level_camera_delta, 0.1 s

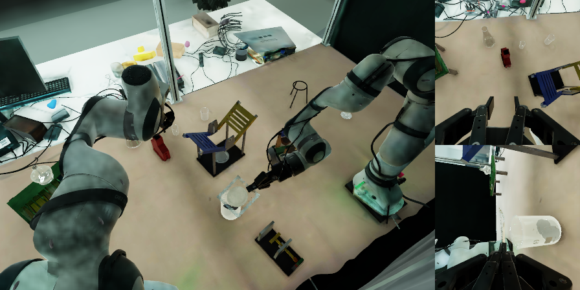R 127 981 516, -88 29 -37, 26 96 14, 0. L -216 744 621, -6 96 29, 91 -7 41, 40. Camera 1154, 0 80 60, 100 0 0

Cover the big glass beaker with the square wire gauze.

R478488501494505506499 L500500500500500500499
